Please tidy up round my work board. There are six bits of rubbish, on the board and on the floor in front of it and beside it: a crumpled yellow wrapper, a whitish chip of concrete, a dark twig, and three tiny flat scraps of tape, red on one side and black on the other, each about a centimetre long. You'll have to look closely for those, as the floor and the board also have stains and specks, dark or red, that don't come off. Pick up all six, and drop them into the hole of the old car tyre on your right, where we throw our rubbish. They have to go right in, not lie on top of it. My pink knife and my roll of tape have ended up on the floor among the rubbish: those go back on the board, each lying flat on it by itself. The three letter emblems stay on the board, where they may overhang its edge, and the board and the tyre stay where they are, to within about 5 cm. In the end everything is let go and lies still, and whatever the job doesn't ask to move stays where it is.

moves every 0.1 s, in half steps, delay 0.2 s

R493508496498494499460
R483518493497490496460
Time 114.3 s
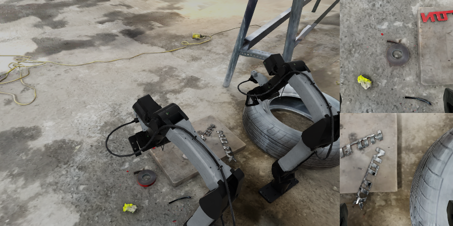C539 R596657464474588540586502552088 L479656395474586543586501551098

R463544484494476490460
R444564478492464486466
R426588468488450480477
R413602463488440475493
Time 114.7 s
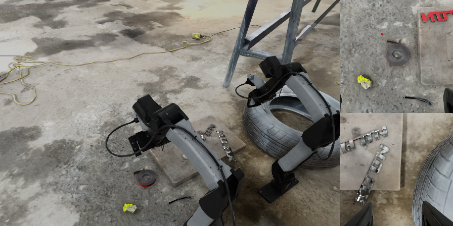C539 R589665461473591532578501563029 L479656395474586543586501551098

R405616461489436471500
R405618461487434470500
R408618460490436469500
R408618460491436470500
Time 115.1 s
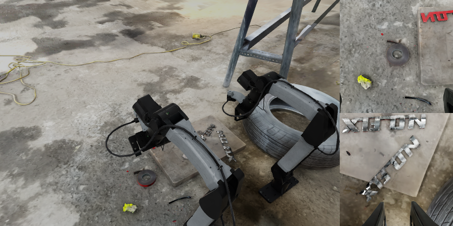C539 R571683454477596515551498586026 L479656395474586543586501551098

R409618459491438470500
R410618460491440470500
R422606464492448473500
R430588470495454477500
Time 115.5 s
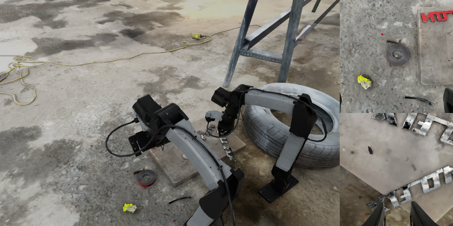C539 R555704446491600502519499598026 L479656395474586543586501551098

R444552485501468487500
R451526498505476496500
R467504507505486503500
R476496510504492505500
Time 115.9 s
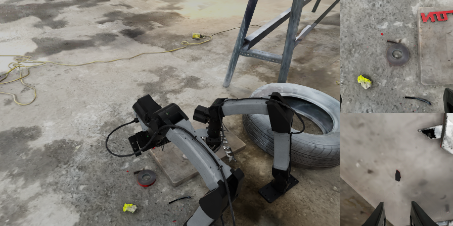C539 R549715442501600498502502600026 L479656395474586543586501551098

R481492510504494505500
R481492510504496505500
R482494508504496505500
R482494508504498505500
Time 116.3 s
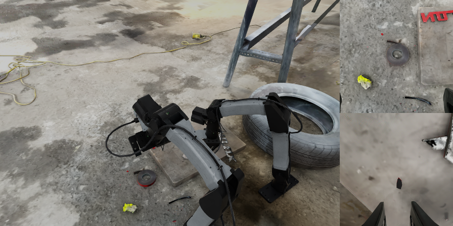C539 R548715442501600498501502600026 L479656395474586543586501551098

R488496505
R492498502
R496500500
hold
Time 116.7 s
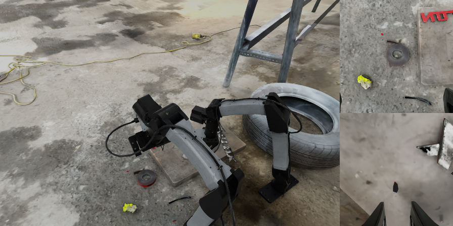C539 R547714443499600500500500600026 L479656395474586543586501551098

hold
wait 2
R504512497
R507524495
R511540492
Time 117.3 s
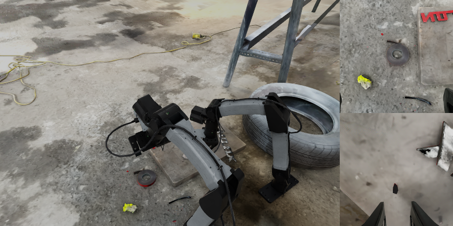C539 R545715444497600501499499600026 L479656395474586543586501551098

R520554488496500491500
R526550487496500491500
R529548484494500490500
R529536484496500491500
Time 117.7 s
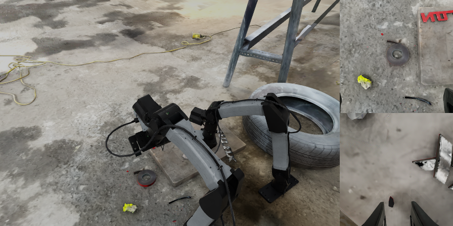C539 R544719444496600502499498600026 L479656395474586543586501551098

R527530485495500493500
R526524487495500493500
R526522487495500493500
R523518488497500494495
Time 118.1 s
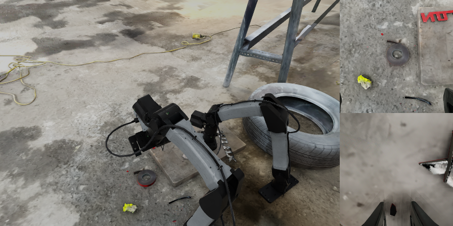C539 R545722443497600502499498600026 L479656395474586543586501551098

R522518489497500494495
R522516489497500494494
R522516489495500493494
R519512490497500494494
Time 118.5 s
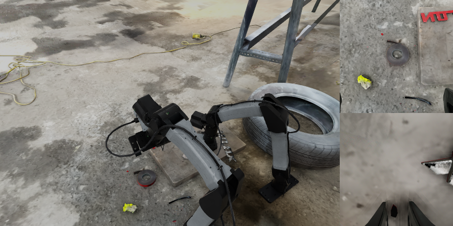C539 R545723443497600502499498600020 L479656395474586543586501551098

R518512492497500494494
R519512495498500495494
R520512497498502495495
R519512499498502495495
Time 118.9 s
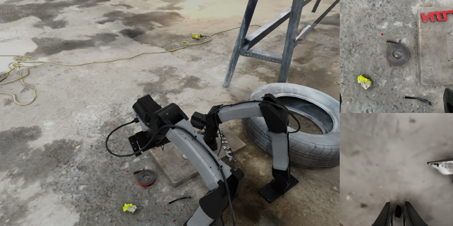C539 R545723442497600501498499600012 L479656395474586543586501551098

R517512498498502495495
R518512501499502493495
R518512501499502493500
R517512502499502493500
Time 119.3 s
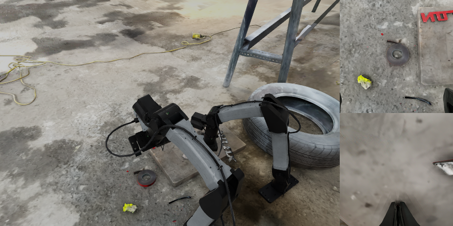C539 R545723441497600500498500600004 L479656395474586543586501551098

R517512502501502494500
R514498503501502494507
R511486504499502493500
R508468507
R503450506
R482436513503502506500
R473428515505500512500
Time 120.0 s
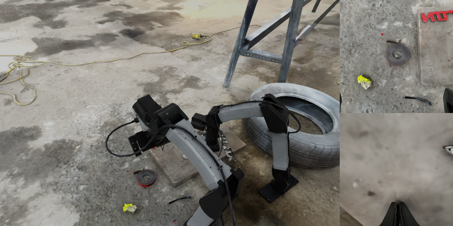C539 R550722440504600498498502600004 L479656395474586543586501551098

R474440513504502514500
R475452512504502514500
R476460510504500514500
R478462511504500514500
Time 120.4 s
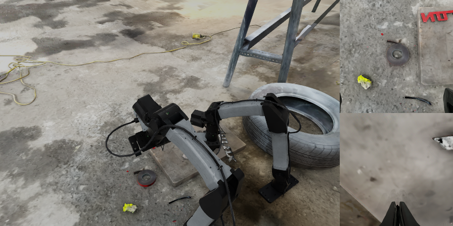C539 R549717441505600499498501600004 L479656395474586543586501551098

R476462510504502514500
R476462510504502514500
R483468506502502513500
R491476504502500508500
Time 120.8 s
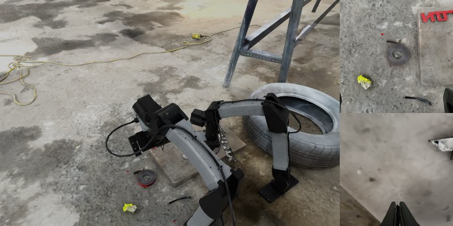C539 R548716442503600500498500600004 L479656395474586543586501551098

R496484500
R495492497
R497498496
hold
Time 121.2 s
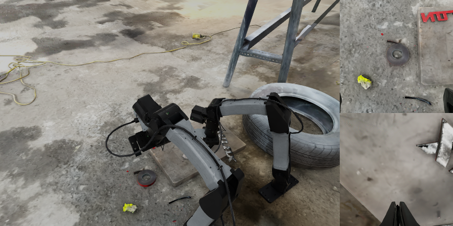C539 R547713443500600501498499600004 L479656395474586543586501551098

R497500496
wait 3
R503488499499502502500
R506474501
R523444508502508505500
R539418517504512509500
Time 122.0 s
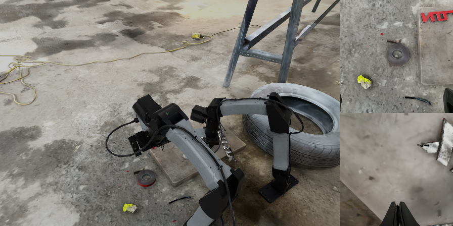C539 R548711442500600500498500600004 L479656395474586543586501551098

R572400531508524511500
R594394541509532512500
R620406548510542510500
R629420551510548510500
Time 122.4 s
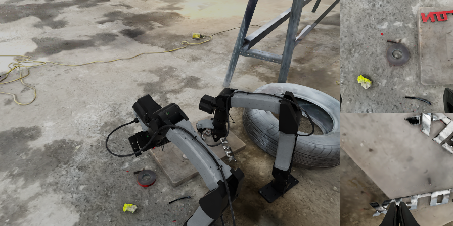C539 R559695445496600503510498600004 L479656395474586543586501551098

R640440552510556508500
R647454552509562505500
R653468550507568504500
R654476548506570501500
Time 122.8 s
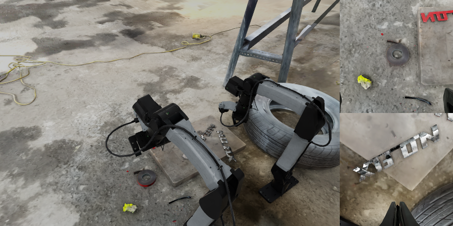C539 R586680456491599514546492588004 L479656395474586543586501551098

R656486548504572500500
R658490549504574500500
R659492551507572499500
R659494551509570500500
